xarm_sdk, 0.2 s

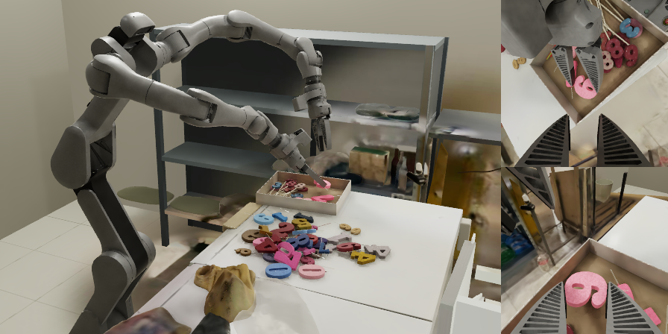R 583 287 53, 59 41 -70, 56 -83 -2, 62. L 582 357 163, 29 -30 -91, -64 65 -42, 44. Camera 1018 -1670 832, -32 88 -34, 94 34 0
right.set_servo_cartesian([583.2, 286.9, 53.3, -178.6, -45.7, 33.0])
right.set_gripper_position(438)
left.set_servo_cartesian([582.0, 357.5, 162.7, -155.2, 0.1, -135.6])
left.set_gripper_position(309)

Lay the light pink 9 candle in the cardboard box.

right.set_servo_cartesian([583.9, 285.5, 42.6, -178.4, -45.9, 32.9])
right.set_gripper_position(406)
left.set_gripper_position(317)
